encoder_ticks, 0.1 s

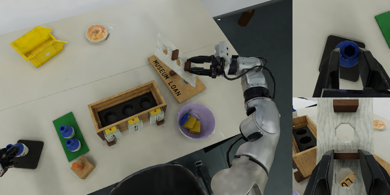R joints -55 -65 40 57 69 -11 85, 360 -239 185, 49 85 -18, 87 -49 1, 32. L joints -21 73 8 12 -40 60 -39, 316 360 95, 64 -14 -76, -20 -98 1, 21. Camera 82 8 688, 40 -14 -91, -34 -94 0
1419,1310,2508,2702,2834,1922,3014,32,1814,2882,2145,2179,1595,2735,1606,21

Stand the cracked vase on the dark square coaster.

1419,1310,2508,2702,2834,1922,3014,0,1835,2852,2142,2198,1616,2690,1614,15
